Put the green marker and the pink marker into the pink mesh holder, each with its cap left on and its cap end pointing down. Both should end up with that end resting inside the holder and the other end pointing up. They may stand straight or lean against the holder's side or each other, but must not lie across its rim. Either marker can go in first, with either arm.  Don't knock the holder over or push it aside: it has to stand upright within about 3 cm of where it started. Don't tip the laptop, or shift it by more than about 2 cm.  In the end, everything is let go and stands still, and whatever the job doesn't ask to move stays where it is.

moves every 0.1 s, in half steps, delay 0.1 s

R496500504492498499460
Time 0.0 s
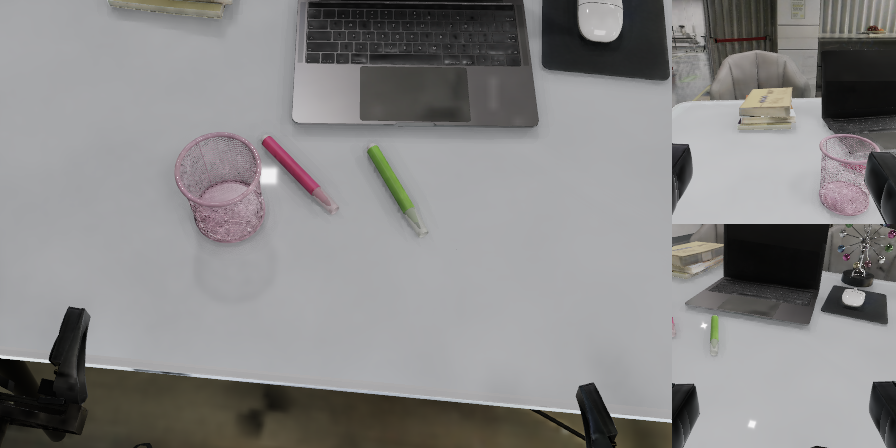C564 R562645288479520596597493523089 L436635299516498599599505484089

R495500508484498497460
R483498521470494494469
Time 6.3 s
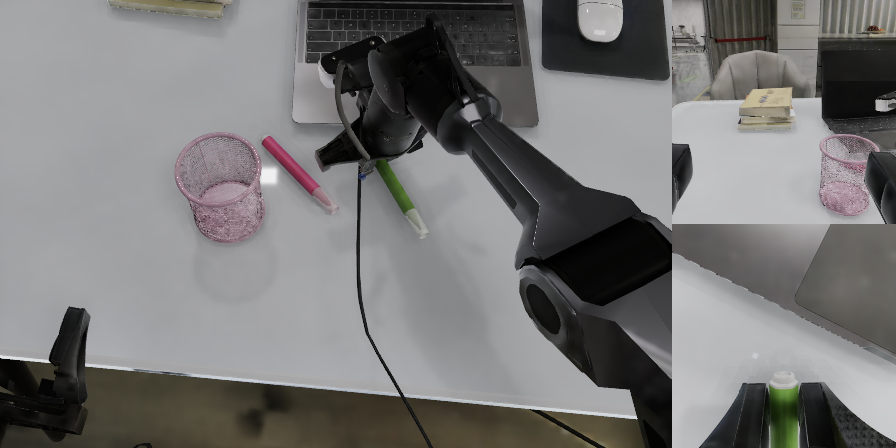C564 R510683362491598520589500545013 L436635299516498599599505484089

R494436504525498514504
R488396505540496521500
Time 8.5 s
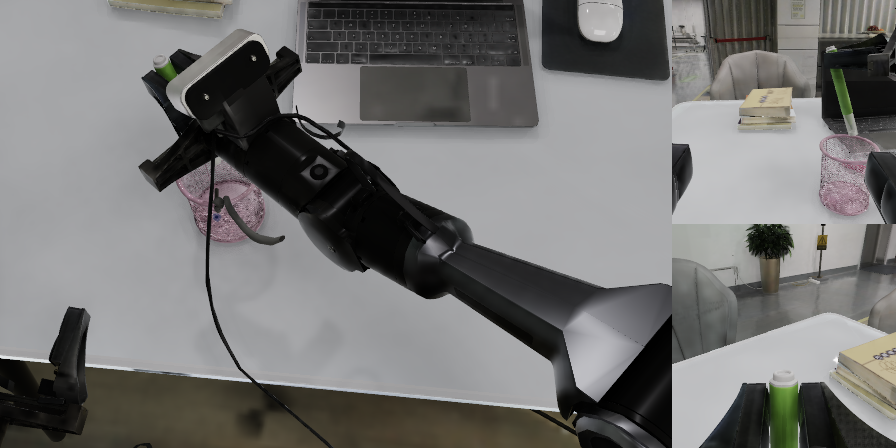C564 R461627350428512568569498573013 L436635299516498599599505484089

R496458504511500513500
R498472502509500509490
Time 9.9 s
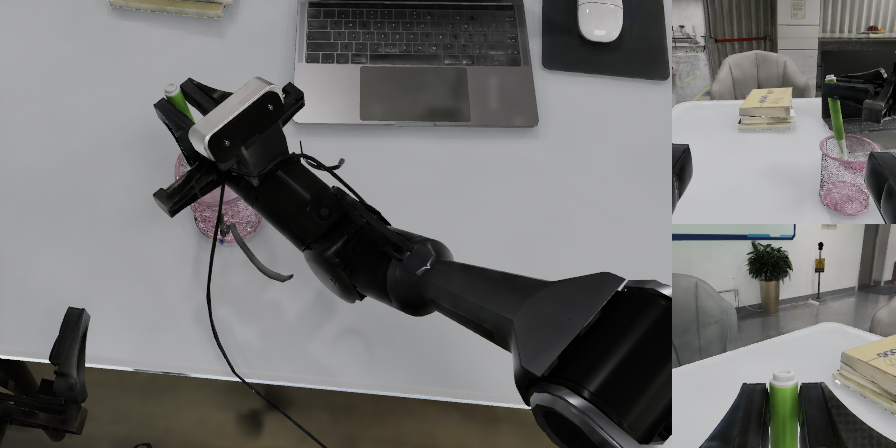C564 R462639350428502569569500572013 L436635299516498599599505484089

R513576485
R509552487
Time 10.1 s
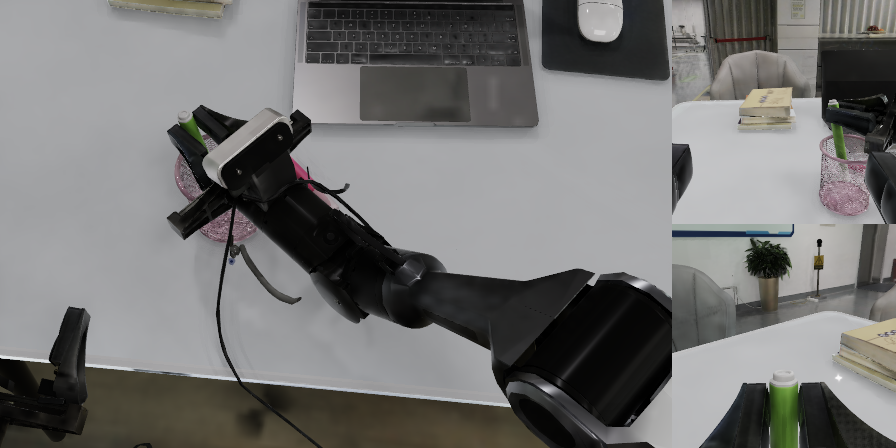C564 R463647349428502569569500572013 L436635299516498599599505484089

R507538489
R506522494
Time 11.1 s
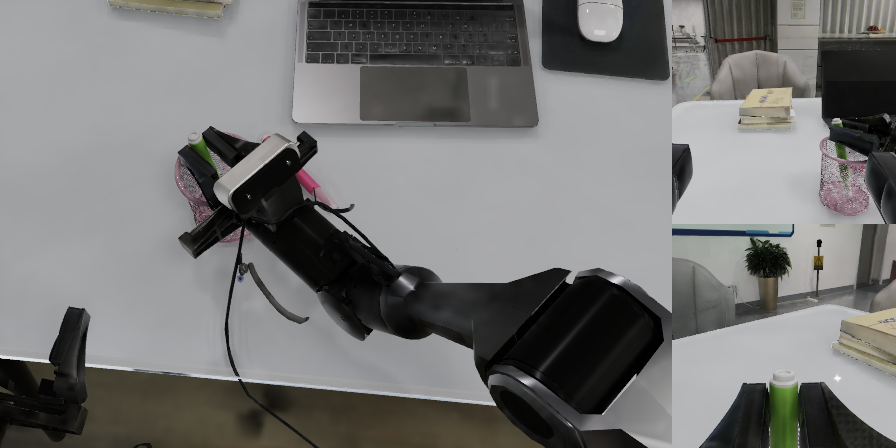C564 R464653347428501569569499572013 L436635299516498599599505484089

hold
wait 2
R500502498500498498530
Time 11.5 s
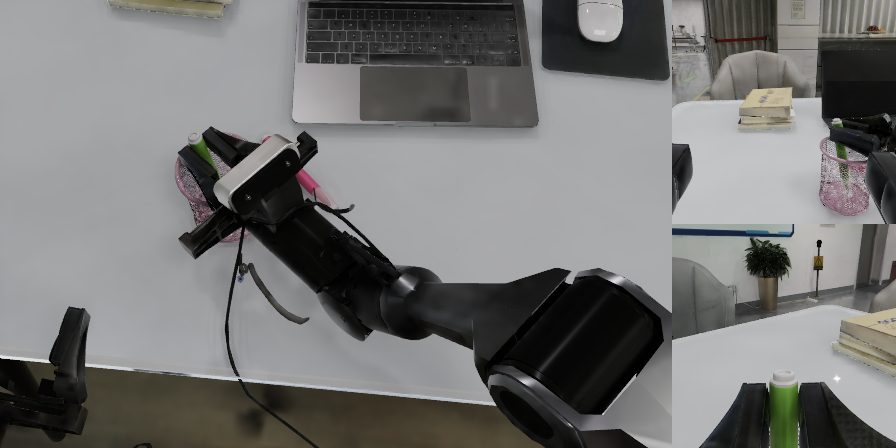C564 R464653347428501569569499572013 L436635299516498599599505484089

R500502498500498498530
R502502500500500498518
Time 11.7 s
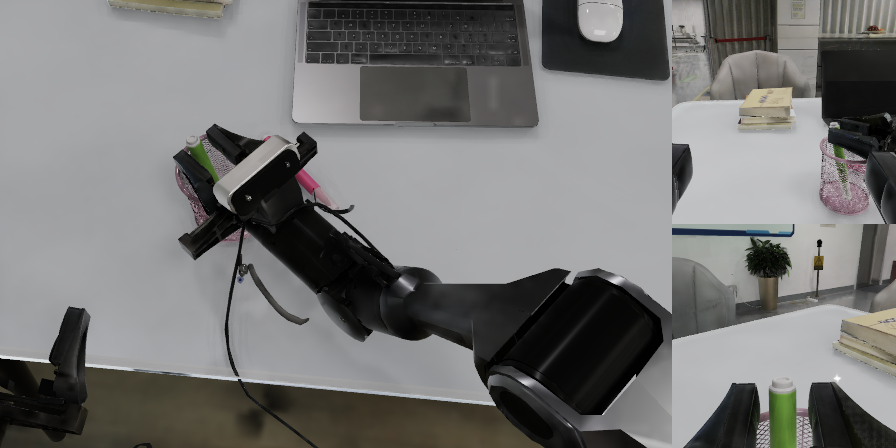C564 R464653347428502569569499572032 L436635299516498599599505484089

hold
hold
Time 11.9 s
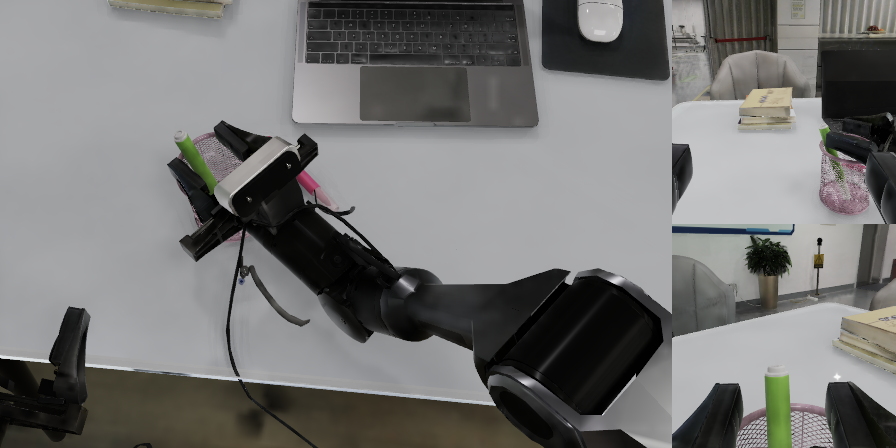C564 R464653347428502569569499572042 L436635299516498599599505484089

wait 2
R513482489498500498500
R529466478496500494500
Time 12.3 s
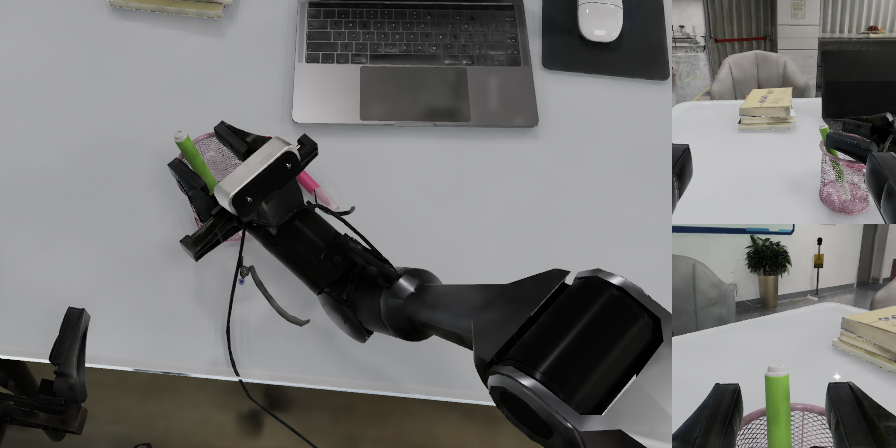C564 R464653347428503569569499572042 L436635299516498599599505484089

R574466461481504481500
R611476448466510468500
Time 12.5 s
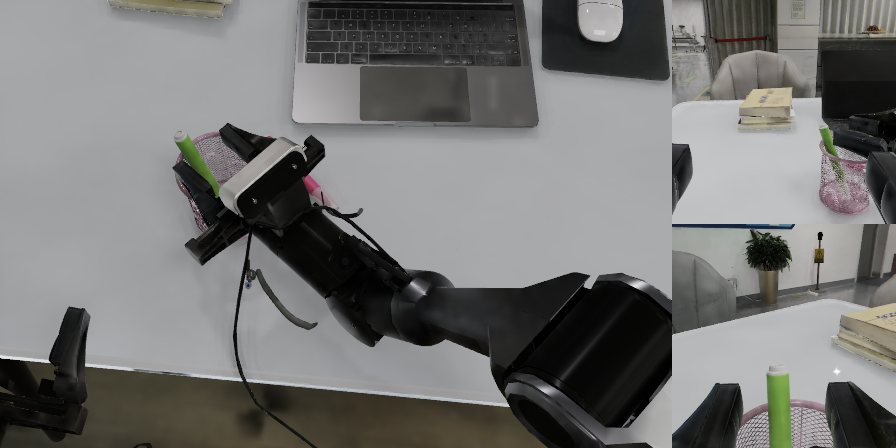C564 R467651344428506569569499572042 L436635299516498599599505484089

R624514464453516459500
R619548482447518456500
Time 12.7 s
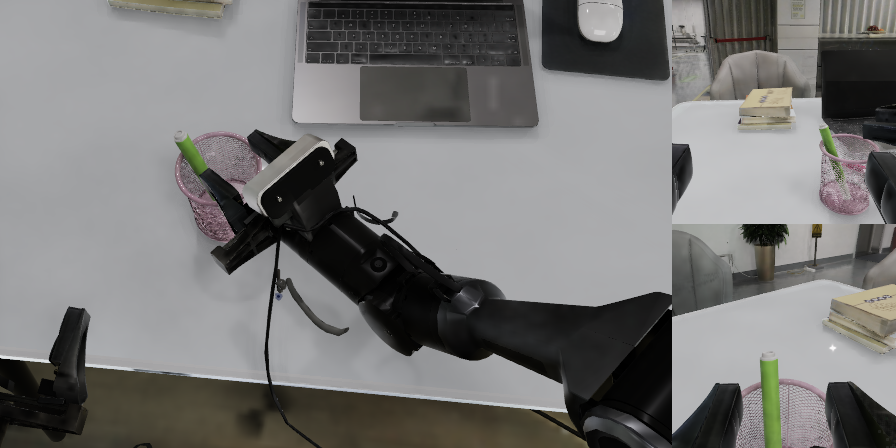C564 R476647339431519570571499571042 L436635299516498599599505484089

R595580514443520456500
R576600533441520456500
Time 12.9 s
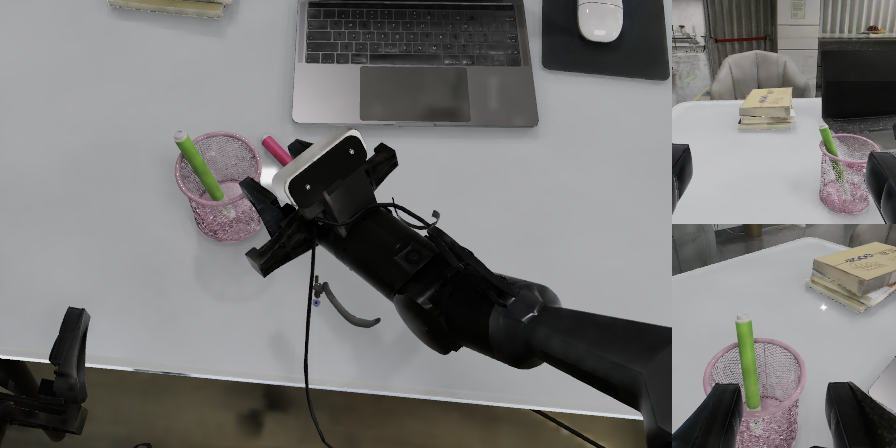C564 R485650338437536569574499567042 L436635299516498599599505484089

R547596549445518464500
R526588558452514469500
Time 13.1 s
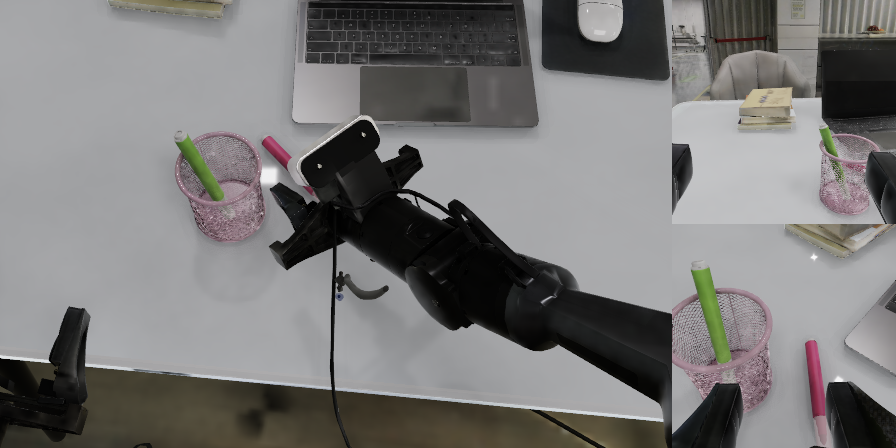C564 R491656341446553565577501564042 L436635299516498599599505484089

R515574545464510478500
R510560529473508484500
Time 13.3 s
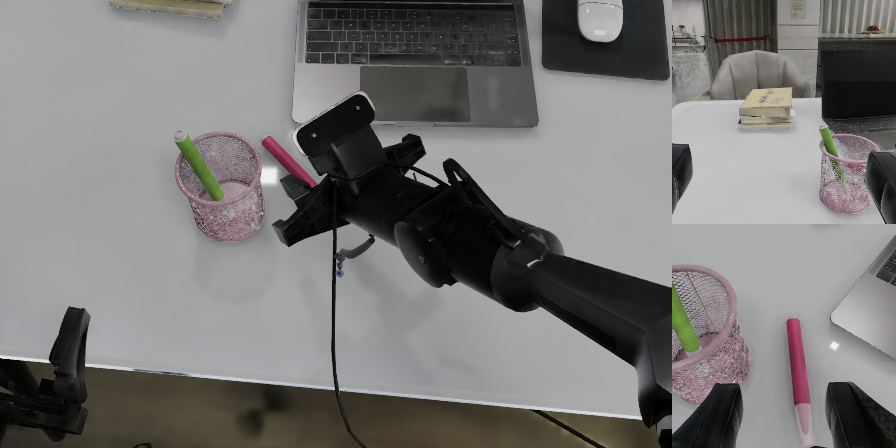C564 R492661346453564560580502561042 L436635299516498599599505484089

R509540513483504491500
R506528506488504495500
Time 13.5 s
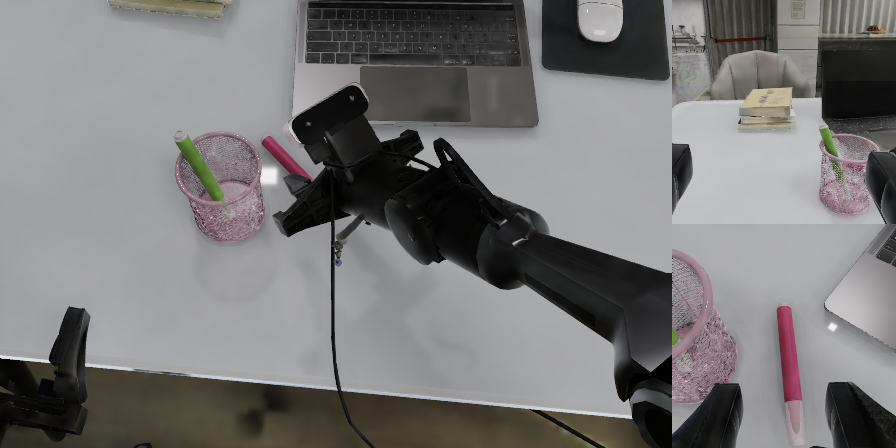C564 R493665348456569557580502560042 L436635299516498599599505484089

R506520502492502497500
R506520502494502496500
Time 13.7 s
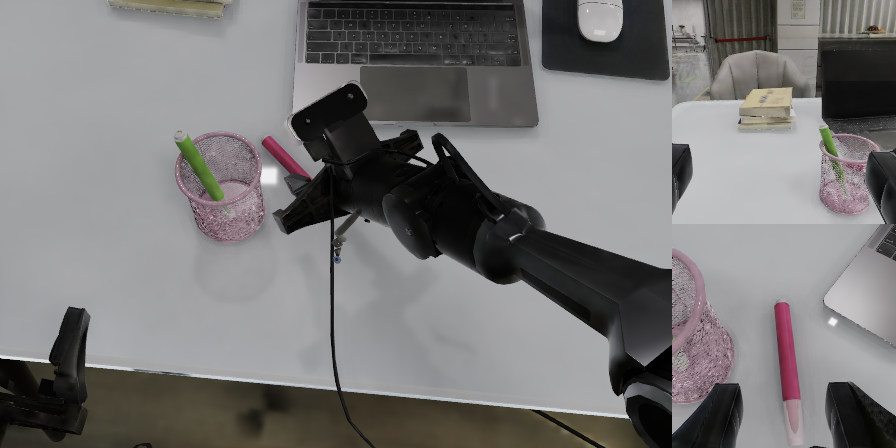C564 R493665348456570557581502559042 L436635299516498599599505484089

R506518502494502496500
R506518502494504498500
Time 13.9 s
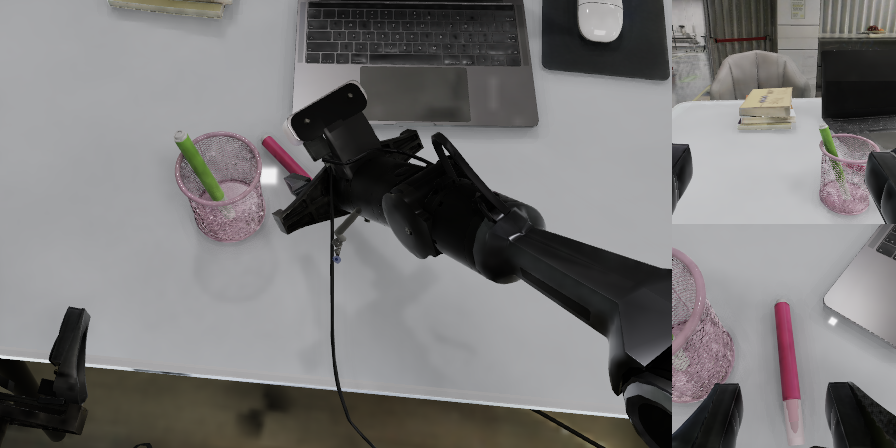C564 R493666348456570556581502559042 L436635299516498599599505484089

R506516502494502498500
R504510500
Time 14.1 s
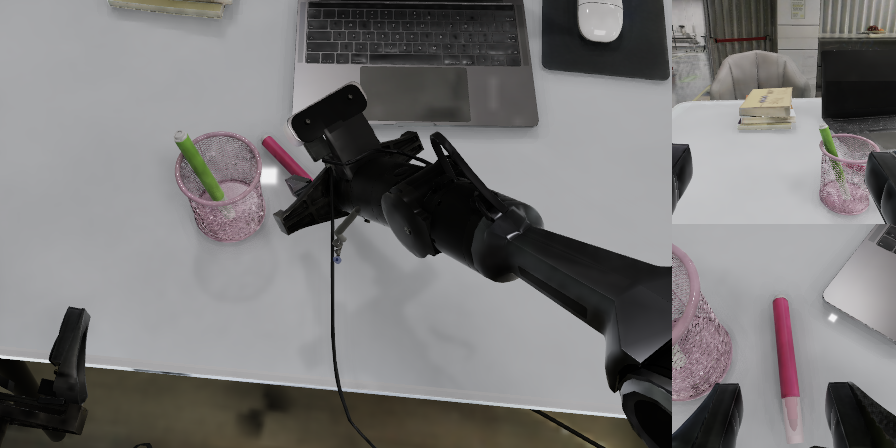C564 R493667348457571556581503559042 L436635299516498599599505484089

R502504500
hold
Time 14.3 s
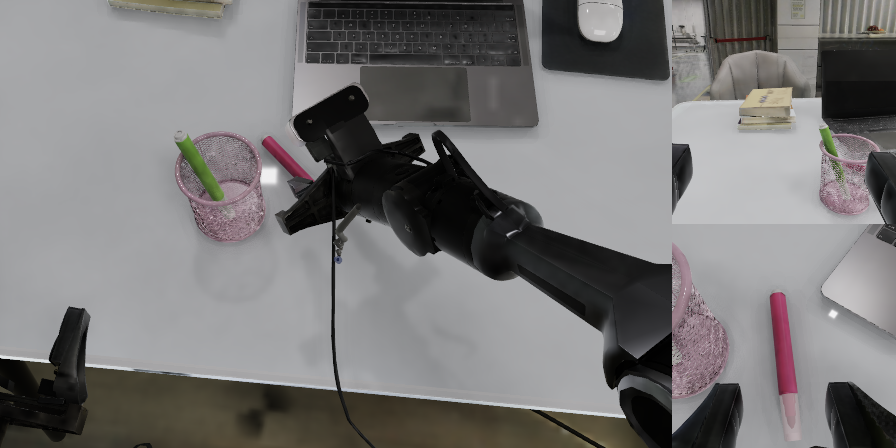C564 R494668348458572555581503558042 L436635299516498599599505484089

hold
hold
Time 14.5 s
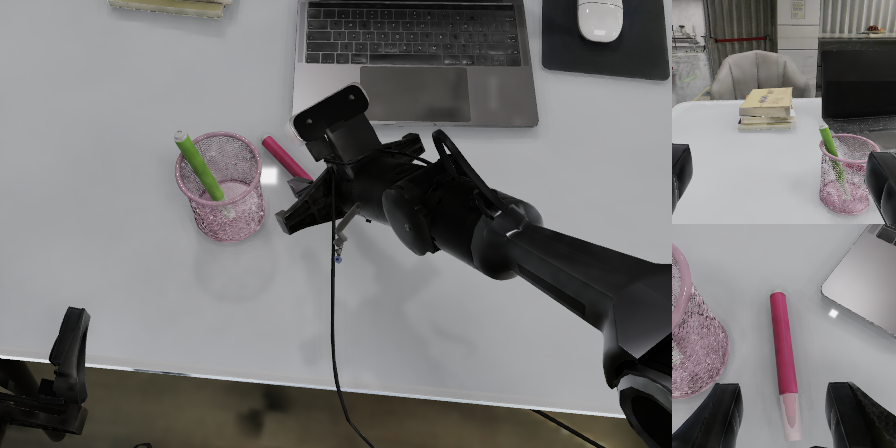C564 R494668348458572555581503558042 L436635299516498599599505484089

hold
R495514508500500500492
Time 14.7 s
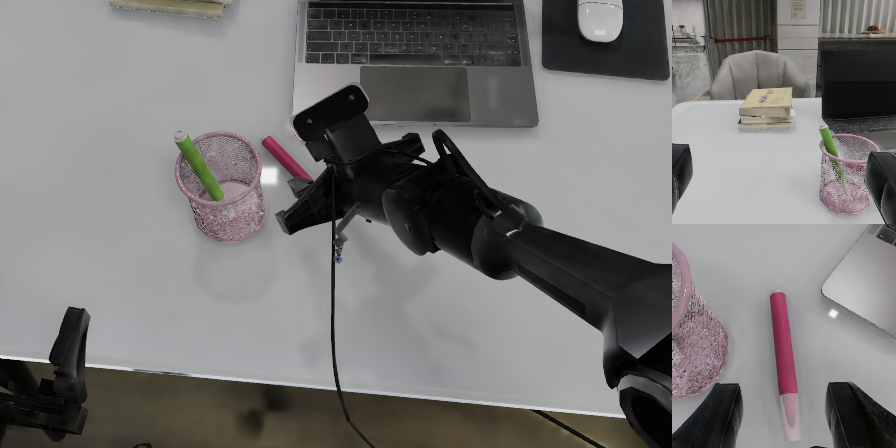C564 R494668348458572555581503558042 L436635299516498599599505484089

R489526517498500498492
R484546525496502498495
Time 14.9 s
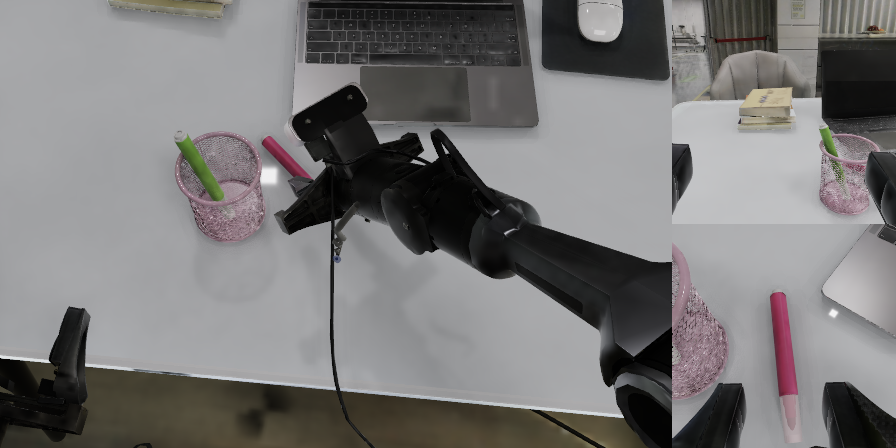C564 R493669349458572555581503559037 L436635299516498599599505484089

R478556532496502498500
R482554527
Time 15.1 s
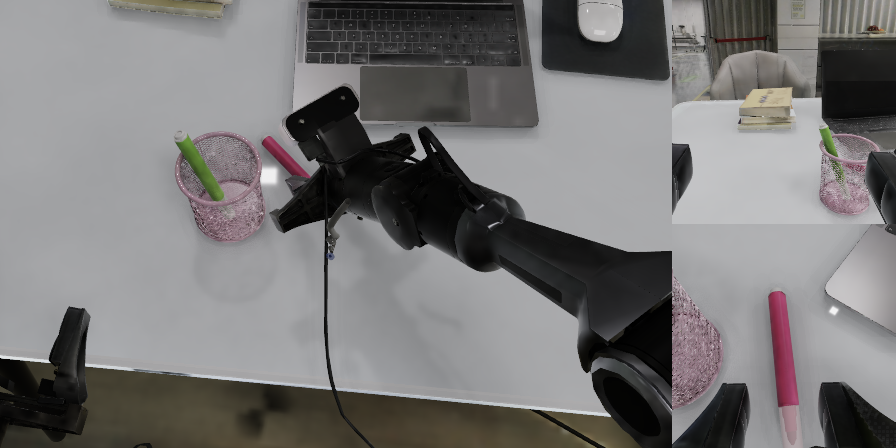C564 R492673351458573554581503558034 L436635299516498599599505484089

R486546523
R489528517
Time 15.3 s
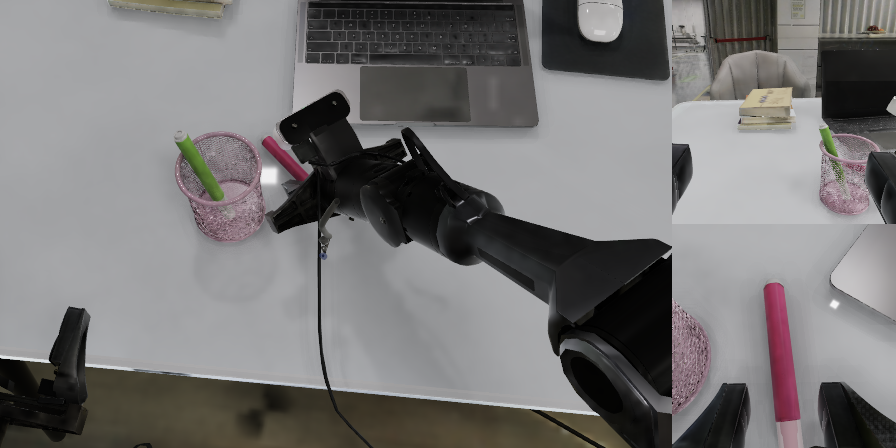C564 R490679353460575552581504558034 L436635299516498599599505484089

R491512515
R493500511
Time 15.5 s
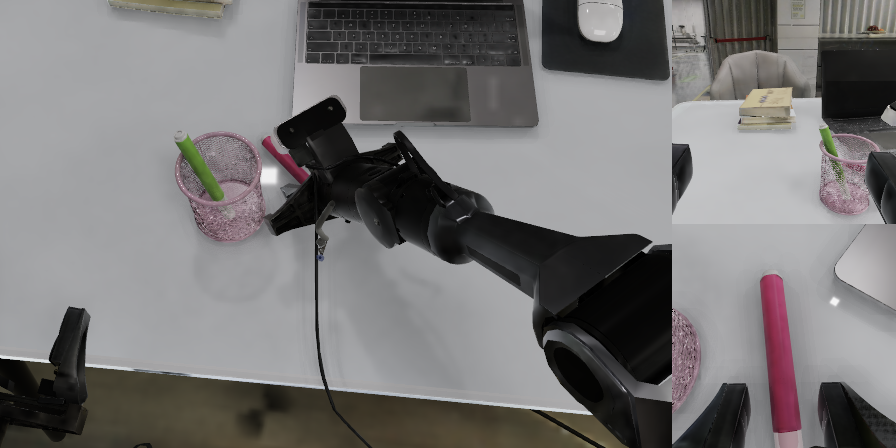C564 R490682354460575552581503558034 L436635299516498599599505484089

R496498504
hold
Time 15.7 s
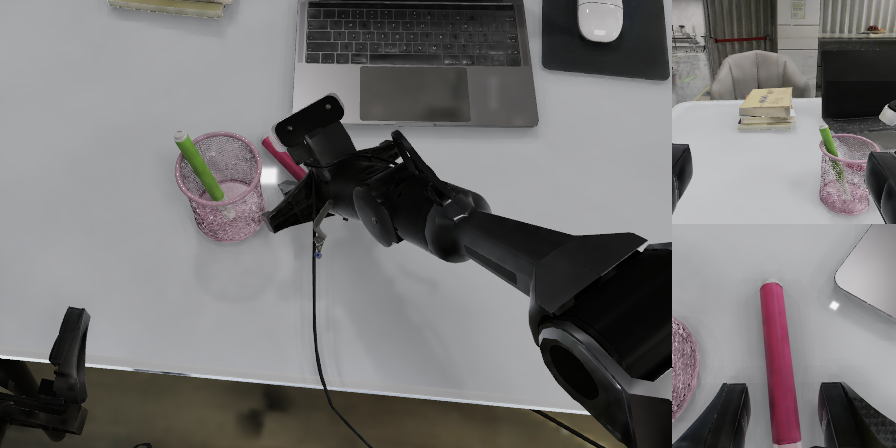C564 R489682355459574553581503558034 L436635299516498599599505484089

hold
hold
R500500500500502500475
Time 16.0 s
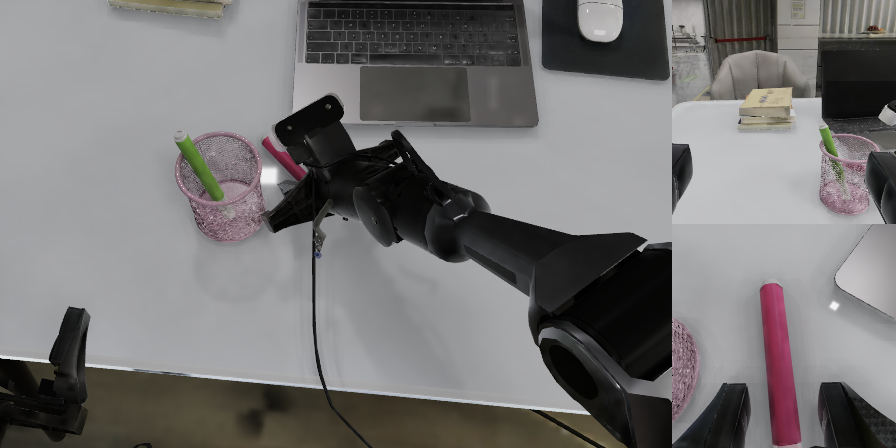C564 R489682355459574553581503558034 L436635299516498599599505484089

R500500500498502500475
R500500500498500500488
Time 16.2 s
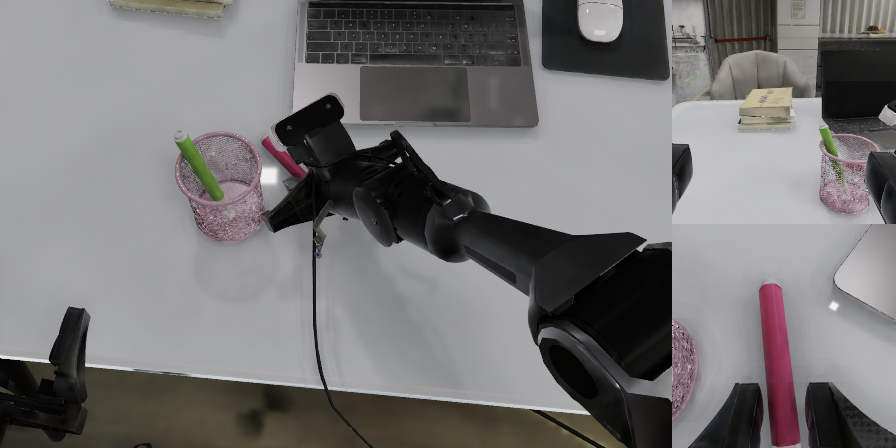C564 R489682355459574553582504557017 L436635299516498599599505484089

hold
hold
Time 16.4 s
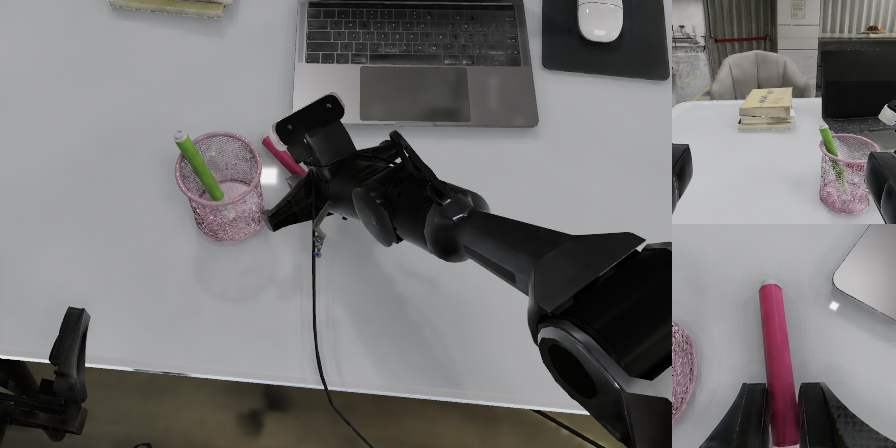C564 R489682355459574553582504557013 L436635299516498599599505484089

hold
R506488496500500500504
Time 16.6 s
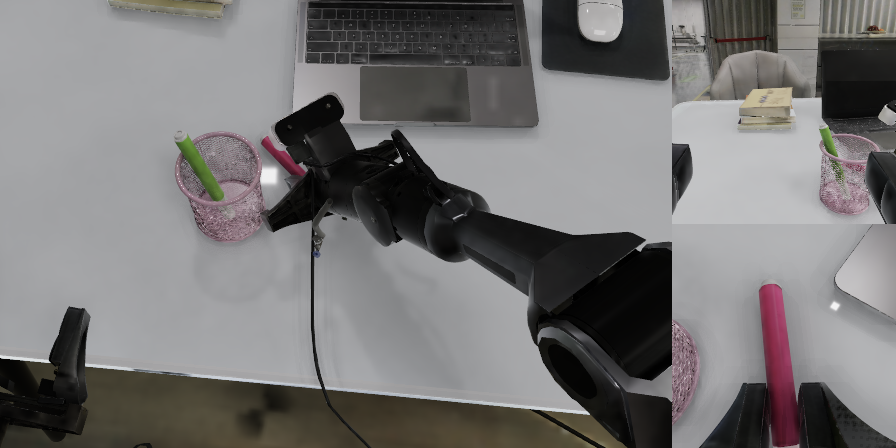C564 R489682355459574553582504558013 L436635299516498599599505484089

R513480489502502502500
R536460471504504502500
